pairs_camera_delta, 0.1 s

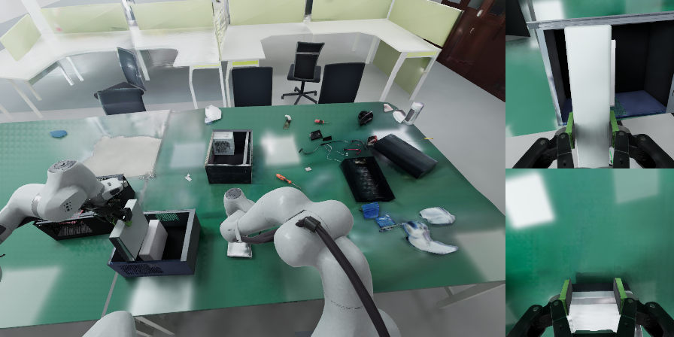R -74 340 1153, 2 69 72, 100 5 -7, 60. L -527 222 903, 10 67 73, 100 -6 -8, 45. Camera 1095, -2 -69 -73

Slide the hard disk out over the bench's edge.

R: position x=+1 y=+22 z=-23 rotation rx=-0.2 ry=+0.0 rz=-0.7 grip=-1 | L: position x=-23 y=-34 z=-2 rotation rx=+3.4 ry=-4.4 rz=+0.5 grip=-40
